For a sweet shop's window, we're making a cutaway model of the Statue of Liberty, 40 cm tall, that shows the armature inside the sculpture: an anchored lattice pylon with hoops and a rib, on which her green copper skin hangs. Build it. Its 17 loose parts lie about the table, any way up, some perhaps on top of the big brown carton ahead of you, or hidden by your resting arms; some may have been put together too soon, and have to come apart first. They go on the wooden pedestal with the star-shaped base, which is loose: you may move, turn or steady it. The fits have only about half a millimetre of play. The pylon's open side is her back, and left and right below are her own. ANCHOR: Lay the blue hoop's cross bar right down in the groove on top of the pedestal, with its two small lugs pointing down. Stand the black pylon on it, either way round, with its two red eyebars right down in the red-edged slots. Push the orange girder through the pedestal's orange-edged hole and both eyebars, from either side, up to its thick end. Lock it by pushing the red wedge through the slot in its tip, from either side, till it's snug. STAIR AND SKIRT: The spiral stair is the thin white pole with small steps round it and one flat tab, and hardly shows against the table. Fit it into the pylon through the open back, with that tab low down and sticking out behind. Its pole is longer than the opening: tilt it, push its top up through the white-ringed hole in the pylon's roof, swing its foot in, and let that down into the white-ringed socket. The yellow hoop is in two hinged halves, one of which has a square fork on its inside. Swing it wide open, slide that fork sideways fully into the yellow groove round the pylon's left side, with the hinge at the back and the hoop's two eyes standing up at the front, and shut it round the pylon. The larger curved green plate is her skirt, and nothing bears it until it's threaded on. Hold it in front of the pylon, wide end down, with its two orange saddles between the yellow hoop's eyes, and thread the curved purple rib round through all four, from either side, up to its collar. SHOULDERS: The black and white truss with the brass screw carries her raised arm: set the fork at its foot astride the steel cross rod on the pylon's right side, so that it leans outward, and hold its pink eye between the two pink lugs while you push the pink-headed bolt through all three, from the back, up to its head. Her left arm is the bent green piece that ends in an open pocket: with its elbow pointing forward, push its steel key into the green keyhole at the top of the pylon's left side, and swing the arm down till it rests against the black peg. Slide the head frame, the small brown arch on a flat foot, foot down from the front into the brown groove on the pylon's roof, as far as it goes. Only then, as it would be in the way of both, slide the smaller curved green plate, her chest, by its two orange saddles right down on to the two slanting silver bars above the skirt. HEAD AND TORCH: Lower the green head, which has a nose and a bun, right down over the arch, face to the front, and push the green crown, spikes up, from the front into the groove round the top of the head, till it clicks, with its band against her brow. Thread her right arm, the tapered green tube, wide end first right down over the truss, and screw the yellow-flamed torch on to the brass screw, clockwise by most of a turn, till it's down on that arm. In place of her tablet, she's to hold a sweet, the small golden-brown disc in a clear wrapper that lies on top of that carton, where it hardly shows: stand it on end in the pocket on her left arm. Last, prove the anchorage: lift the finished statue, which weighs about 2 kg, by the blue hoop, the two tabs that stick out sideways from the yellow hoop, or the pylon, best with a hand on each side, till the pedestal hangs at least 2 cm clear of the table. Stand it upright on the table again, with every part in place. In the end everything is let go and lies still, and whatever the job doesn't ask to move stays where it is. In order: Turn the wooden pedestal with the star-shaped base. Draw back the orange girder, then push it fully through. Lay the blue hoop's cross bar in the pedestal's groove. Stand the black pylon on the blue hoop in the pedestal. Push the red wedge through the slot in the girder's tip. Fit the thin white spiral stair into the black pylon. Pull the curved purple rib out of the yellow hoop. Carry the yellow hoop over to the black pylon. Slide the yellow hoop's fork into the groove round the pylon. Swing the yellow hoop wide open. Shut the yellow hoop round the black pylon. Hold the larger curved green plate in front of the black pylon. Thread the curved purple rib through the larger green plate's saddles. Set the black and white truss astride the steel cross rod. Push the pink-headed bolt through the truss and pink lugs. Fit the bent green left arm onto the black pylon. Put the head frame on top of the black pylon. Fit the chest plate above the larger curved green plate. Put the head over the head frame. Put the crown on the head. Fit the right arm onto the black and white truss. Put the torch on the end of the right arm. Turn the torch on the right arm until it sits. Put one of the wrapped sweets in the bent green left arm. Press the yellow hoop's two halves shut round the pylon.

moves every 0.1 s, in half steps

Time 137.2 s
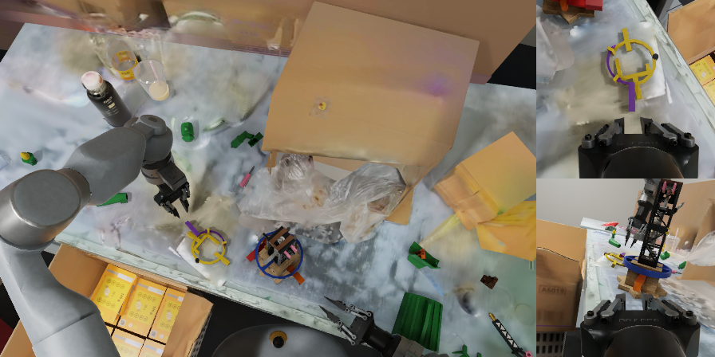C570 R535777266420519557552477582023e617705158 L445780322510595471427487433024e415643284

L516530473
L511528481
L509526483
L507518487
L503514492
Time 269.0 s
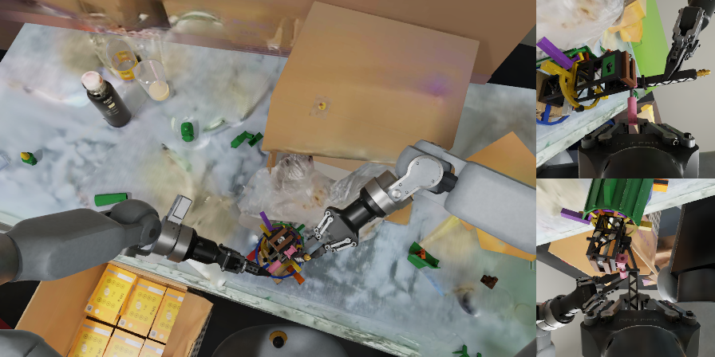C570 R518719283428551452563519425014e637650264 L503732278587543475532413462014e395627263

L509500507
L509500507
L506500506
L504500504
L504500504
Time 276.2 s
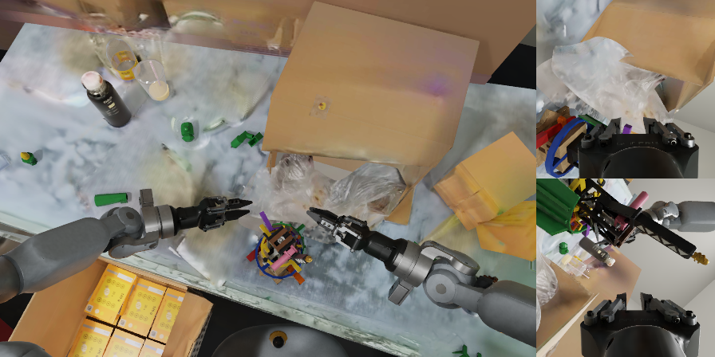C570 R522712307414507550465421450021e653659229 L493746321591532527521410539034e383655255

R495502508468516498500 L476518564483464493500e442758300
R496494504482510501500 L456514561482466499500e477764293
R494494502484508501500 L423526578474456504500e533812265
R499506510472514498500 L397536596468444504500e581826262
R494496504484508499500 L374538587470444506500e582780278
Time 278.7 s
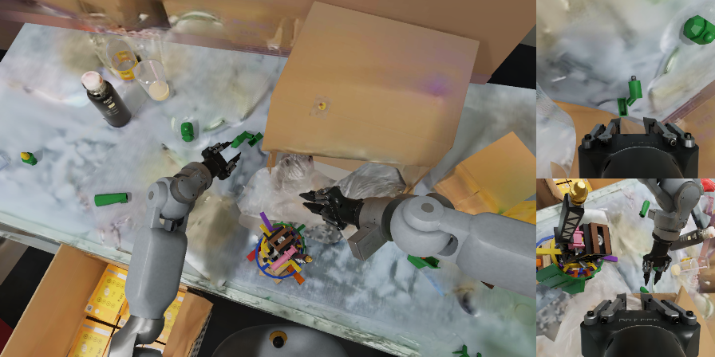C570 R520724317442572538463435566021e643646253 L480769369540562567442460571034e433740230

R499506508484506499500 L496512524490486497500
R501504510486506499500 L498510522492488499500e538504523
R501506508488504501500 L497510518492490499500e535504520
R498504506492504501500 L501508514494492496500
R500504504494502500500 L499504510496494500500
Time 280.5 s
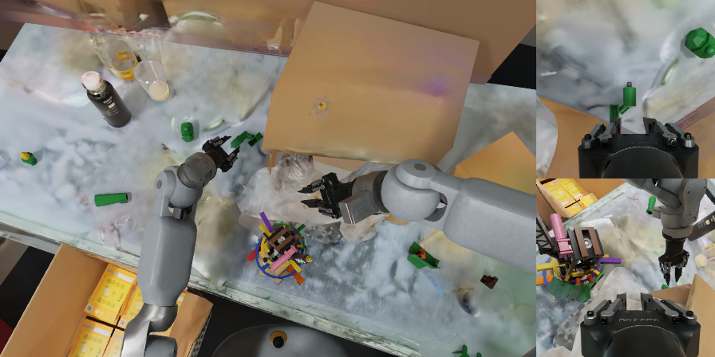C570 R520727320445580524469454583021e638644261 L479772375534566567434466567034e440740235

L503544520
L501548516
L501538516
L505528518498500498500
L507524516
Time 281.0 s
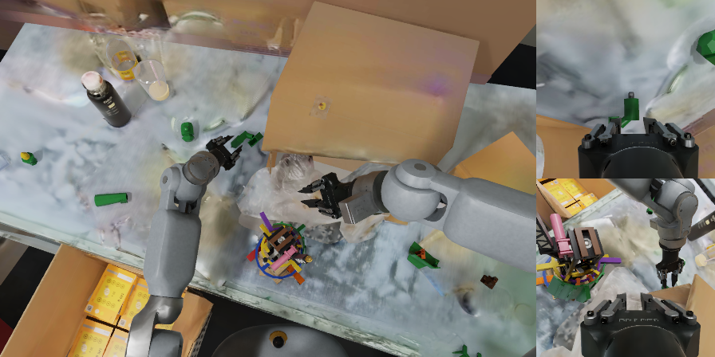C570 R520727320445580524469454583021e638644261 L480781380534567566434467567034e443740238

L503518512
L505514510
L505512510
L507510510
L505510510
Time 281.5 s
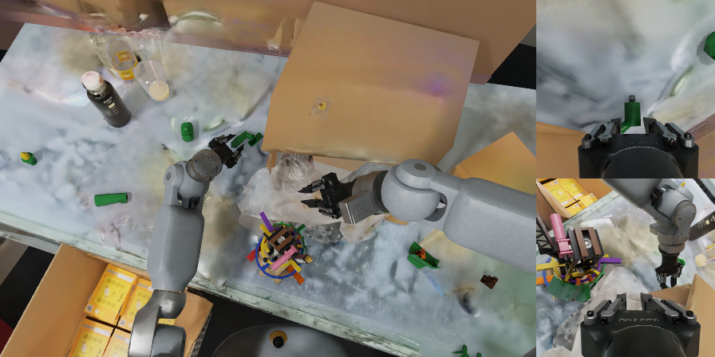C570 R520727320445580524469454583021e638644261 L481784382534567566434467568034e444739241

L505510510e495496508
L503508508e492496507
L498506504500500500466
L496500502502500500466
L498500500500500500478
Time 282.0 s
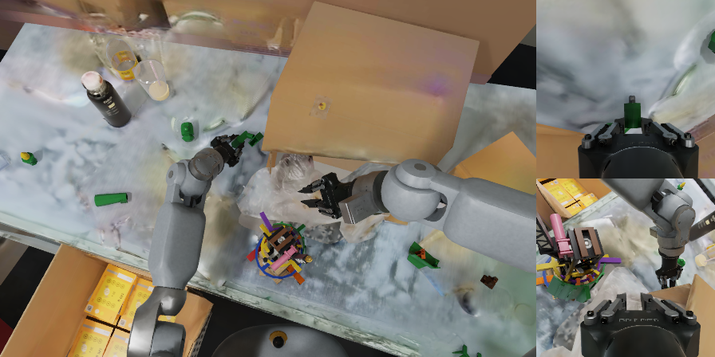C570 R520727320445580524469454583021e638644261 L482785383534567566434467568024e443739242

L496500500500500500478
L498500498500500500478
L498500500
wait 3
L498478496
L495456492
L487438491505500512490
L479434489508502522490
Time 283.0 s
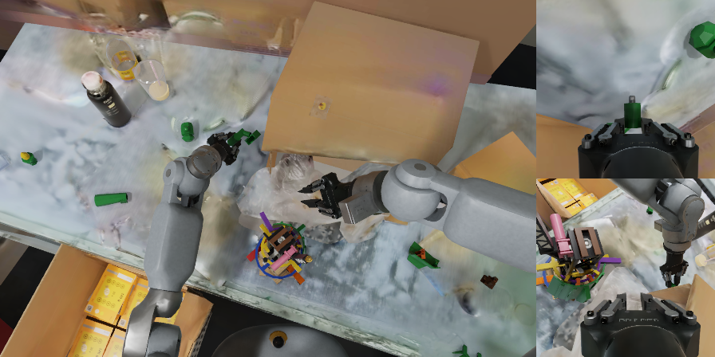C570 R520727320445580524469454583021e638644261 L479777382530568567436463567024e440738241

L477434488510502527490
L471436490512502533490
L475440488513502535490
L473442488513502535490
L475440490515502535490
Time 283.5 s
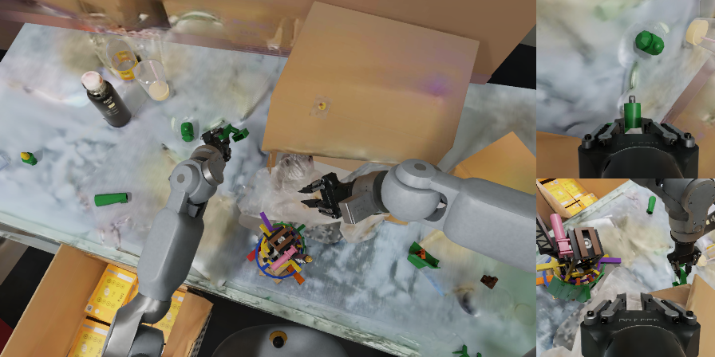C570 R520727320445580524469454583021e638644261 L471763379510568573452439563024e431736241

L473438492515502535490
L475440490513502535490e488494501
L471440492513502535490e496498500
L477444488510502533490
L473446488511502535490
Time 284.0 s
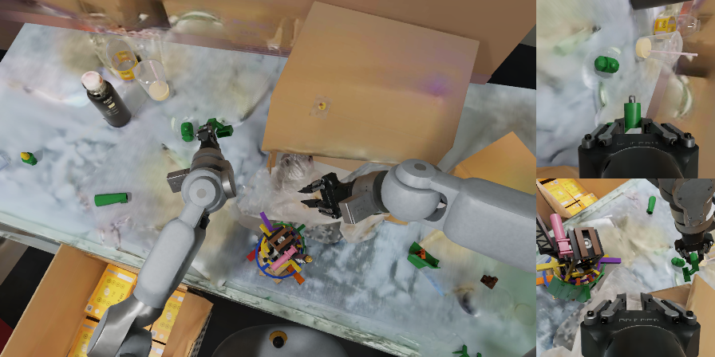C570 R520727320445580524469454583021e638644261 L463750376489560580476421556024e425734241

L473440492513502535490e488494501
L473442490513502535490e500502494
L477446486512500533490
L473446488513500535490
L473444490513502535490
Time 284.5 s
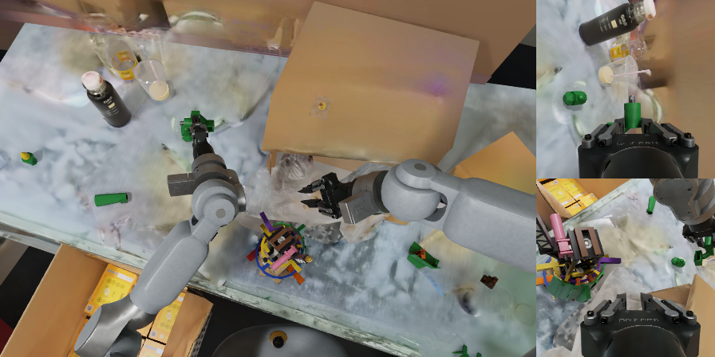C570 R520727320445580524469454583021e638644261 L454735374472544585505412547024e420731242

L471444490513502535490e501508484
L471444488511502535490e512516477
L473452486508500533490
L467446488513500535490
L471446488513502535490e492506476
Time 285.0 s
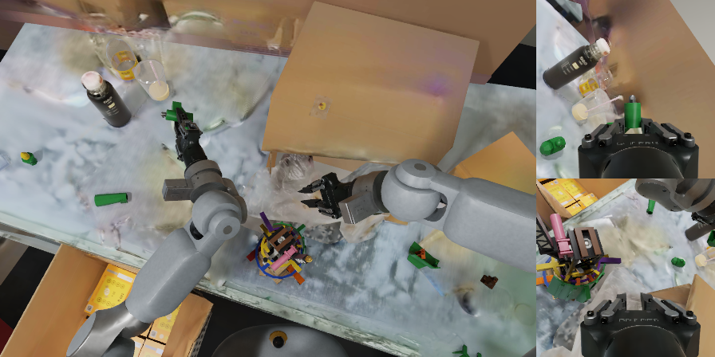C570 R520727320445580524469454583021e638644261 L446721371461523589536414537024e417731238

L473446488511502535490e498510472
L471450488510500533490
L467444488513500535490
L471448488513500535490
L473448488511502535490e470488478
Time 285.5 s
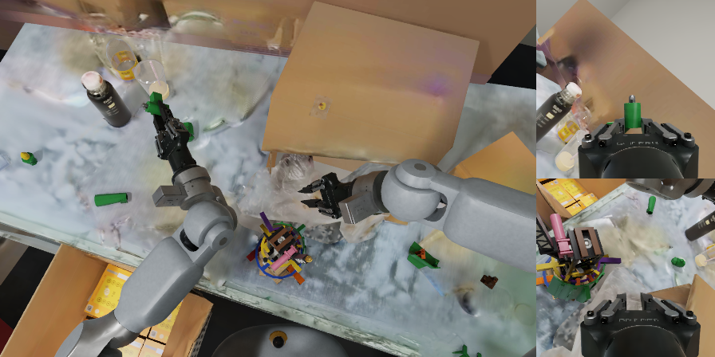C570 R520727320445580524469454583021e638644261 L439707368458500591562427529024e411729233

L471448488511502537490e468486476
L469448486513500535490
L471450488513500535490
L481458485511502537490
L487468483511504537490
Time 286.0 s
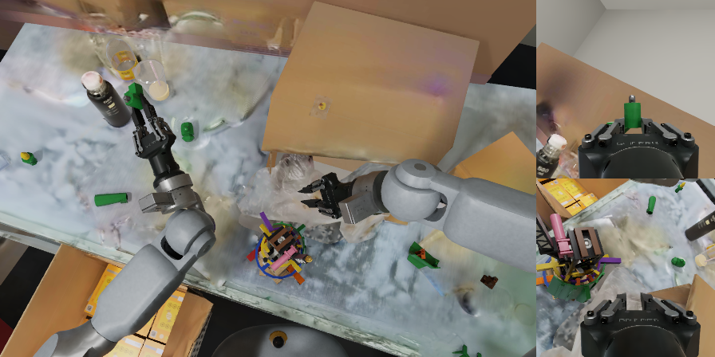C570 R520727320445580524469454583021e638644261 L432694365463476590583449521024e401724228

L495486490505502520490
hold
hold
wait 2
L507494489505504516490
L513492479510506531490
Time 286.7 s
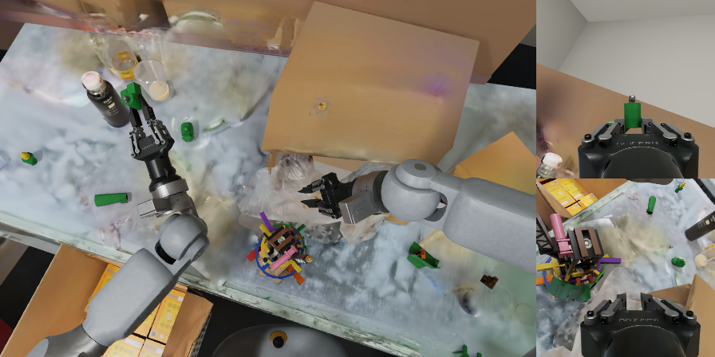C570 R520727320445580524469454583021e638644261 L433691363468468589590460517024e397721225

L518512475509508535490
L528522474509510535490
L536528471509510535490
L538534471509510535490
L540536471508510533490
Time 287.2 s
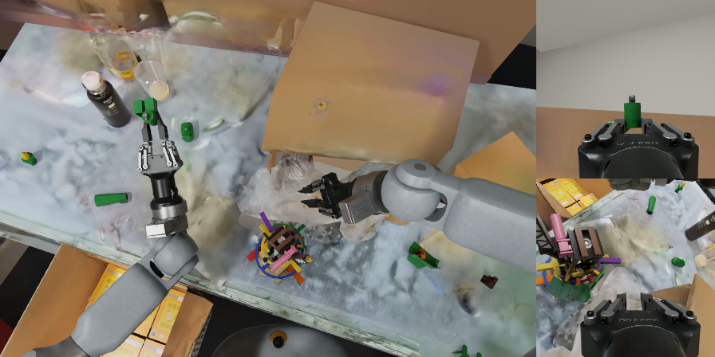C570 R520727320445580524469454583021e638644261 L442695355489452587599490506024e392717220

L538536471506510534490
L538534471507512536490
L538532471509512535490e492494478
L538534471509510535490e497498482
L536534471508510533490
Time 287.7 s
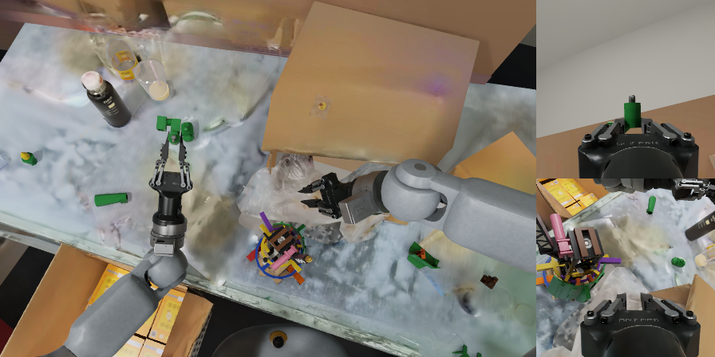C570 R520727320445580524469454583021e638644261 L454702347515445582598522496024e390714215

L536532471508510533490
L536534471509510535490
L538534469509510535490
L536534469509510535490
L538534469508512533490e482474507
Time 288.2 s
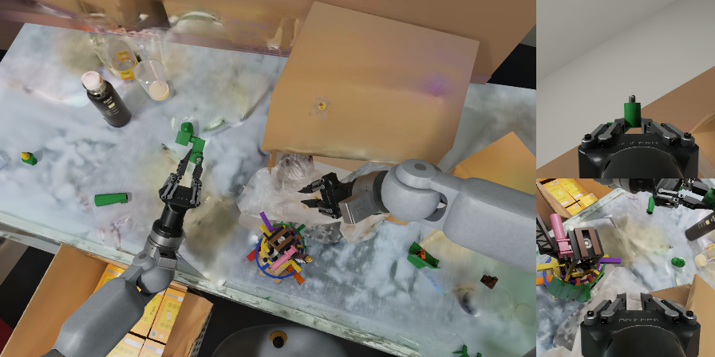C570 R520727320445580524469454583021e638644261 L465710339541446574585552491024e387711214

L538532471509510535490e481470511
L538528473511510535490
L538528471510510533490
L538530471509510535490
L538530471509510535490e479464512
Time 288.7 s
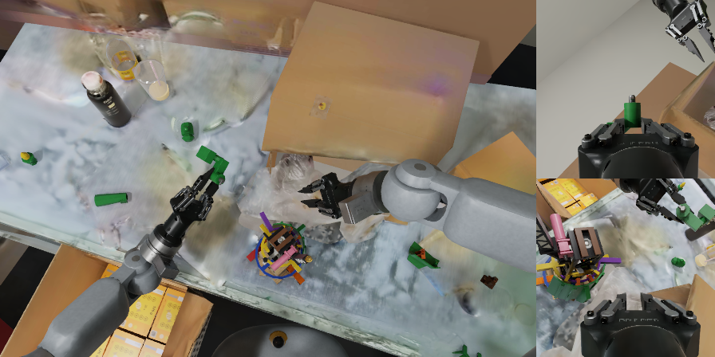C570 R520727320445580524469454583021e638644261 L476718331564457564562578490024e383705216

L540524469510512533490e479464516
L542524467510512533490
L540526469508512533490
L540526469508512533490
L540524469511510535490
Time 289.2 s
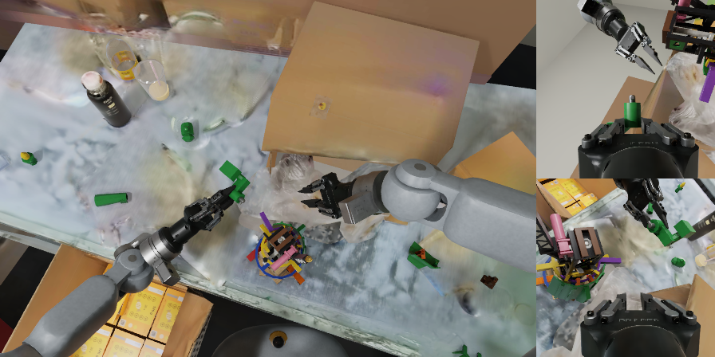C570 R520727320445580524469454583021e638644261 L486725323581476554533594492024e379697218

L542524467510510533490
L544522467510512533490e487468513
L540522469508512531490e489470513
L525510480505508520490
L521504480503504510490
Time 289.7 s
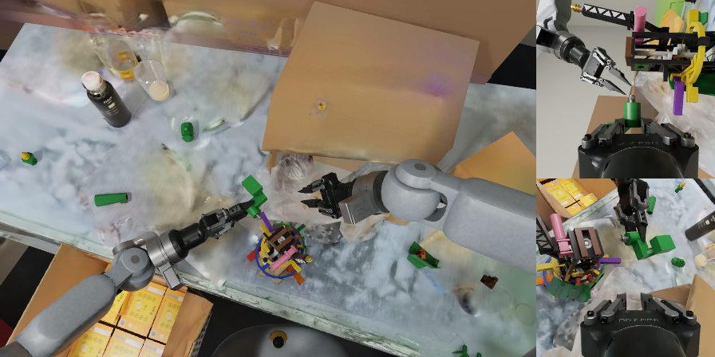C570 R520727320445580524469454583021e638644261 L495731316589493545509600498024e376692219

L521506478503502508490
L522504476502502506490
L517506479500502506490
L513506483
L511504487500502504490
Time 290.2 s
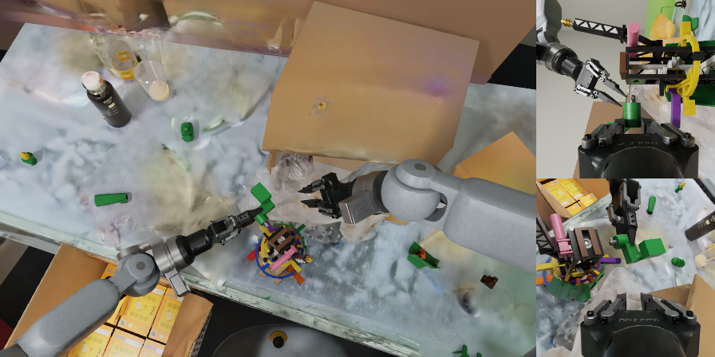C570 R520727320445580524469454583021e638644261 L499732312590497544503600500024e376691219

L511506487
L511504487500502504490
L511506487500502506490
L507502491
L502500496
